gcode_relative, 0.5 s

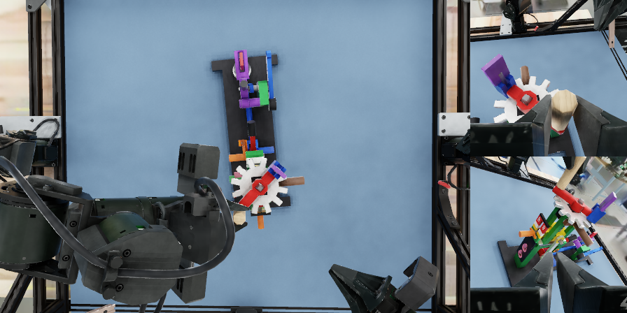R -181 -138 249, 55 73 -40, 80 -34 49, 3. L -88 10 281, -8 -78 -62, -99 11 -1, 17. Camera 4 2 697, -2 3 -100, 0 -100 -3

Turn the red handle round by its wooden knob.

T1 G91 G1 X0.0 Y0.0 Z0.0 A0.0 B0.0 C0.0 S2.8
T2 G91 G1 X8.1 Y7.9 Z-0.1 A0.0 B0.0 C0.0 S0.0
